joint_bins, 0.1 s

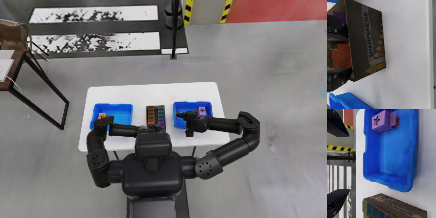R joints -110 -68 137 -131 67 2 53, 461 -241 202, 67 0 -74, -1 100 0, 104. L joints -66 23 -104 -108 -67 6 -86, 399 5 88, 54 11 -83, -1 99 13, 57. Camera -140 -38 1397, 46 -3 -89, -5 -100 1

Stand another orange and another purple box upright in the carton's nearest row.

128 128 128 128 128 128 128 254 127 128 129 126 129 128 127 159
